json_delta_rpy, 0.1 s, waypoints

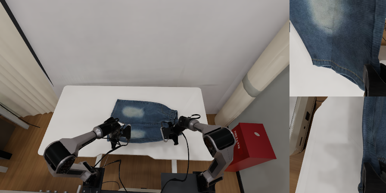R 238 -122 101, -5 34 -94, 97 24 3, 9. L 194 201 169, 4 14 -99, -100 -5 -4, 9. Camera -106 -8 1071, 56 4 -83, 4 -100 -2

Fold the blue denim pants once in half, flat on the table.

{"right": {"position": {"x": -11.9, "y": 0.1, "z": 36.3}, "rotation": {"roll": 3.7, "pitch": 3.0, "yaw": -4.5}, "grip": 0.00}, "left": {"position": {"x": 2.0, "y": 0.8, "z": 43.7}, "rotation": {"roll": 1.7, "pitch": -4.7, "yaw": -0.8}, "grip": 0.00}}
